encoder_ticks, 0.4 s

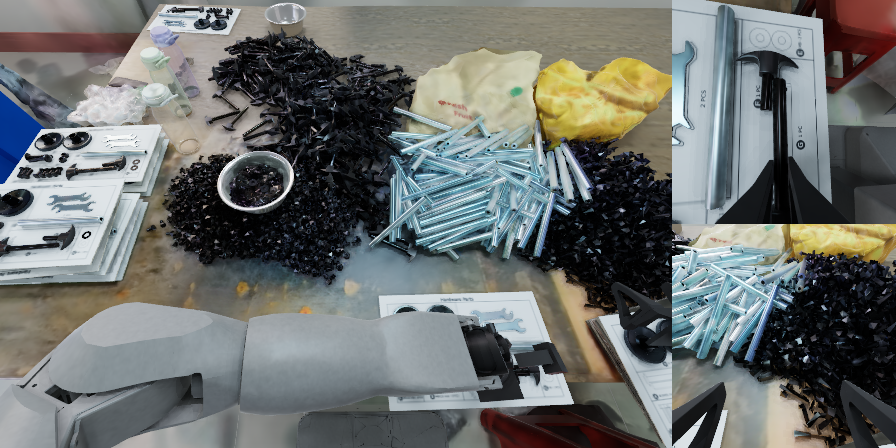R joints 29 -14 -25 120 -19 -29 15, 443 -447 157, 92 -1 -39, -2 -100 -1, 89. L joints 55 23 -100 -103 58 45 5, 310 -193 46, -15 -53 -83, -98 -2 19, 11. Camera 324 124 640, 47 -1 -88, -1 -100 1
2380,1884,1763,3410,1836,1716,2216,89,2670,2309,909,877,2709,2564,2105,11

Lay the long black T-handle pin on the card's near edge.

2380,1884,1763,3410,1836,1716,2216,89,2655,2300,907,886,2708,2561,2092,0
